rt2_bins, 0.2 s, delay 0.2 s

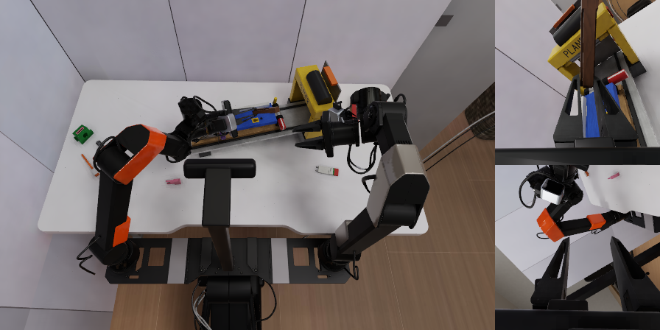R 228 -181 260, 11 92 -37, -42 -30 -86, 41. L 359 -73 192, 33 -94 0, -71 -25 -66, 13. Camera -178 -37 896, 46 -2 -89, -1 -100 2

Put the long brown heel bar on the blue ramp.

0 126 127 131 134 135 129 150 117 123 132 124 120 122 255
